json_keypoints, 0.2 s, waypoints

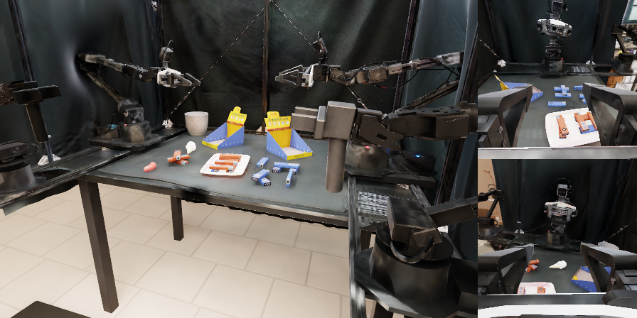R -6 -171 315, -3 100 3, 99 3 13, 61. L -5 164 287, -3 -100 -7, -100 3 2, 61. Camera -979 -378 350, 89 33 -32, 35 -94 0
{"right": {"points": [-2.1, -290.9, 311.2, -46.1, -172.2, 310.1, 34.2, -169.9, 320.4]}, "left": {"points": [-1.2, 283.2, 296.1, -45.6, 164.8, 288.3, 35.3, 162.3, 286.4]}}

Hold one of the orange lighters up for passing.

{"right": {"points": [-1.9, -268.6, 322.9, -43.8, -149.7, 310.9, 36.8, -148.0, 319.5]}, "left": {"points": [-17.3, 255.4, 289.8, -62.6, 148.8, 244.0, 2.9, 138.9, 250.7]}}
